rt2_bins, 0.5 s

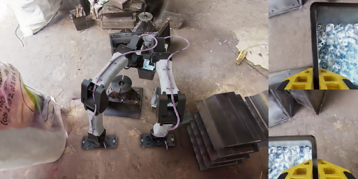R 414 -190 228, 63 -12 -77, -27 -96 -7, 4. L 401 -72 222, 45 -25 -86, -29 -95 13, 4. Camera -193 -42 921, 51 0 -86, -2 -100 -1

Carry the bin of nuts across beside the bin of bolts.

0 122 77 108 129 128 113 255 129 79 108 129 128 113 255
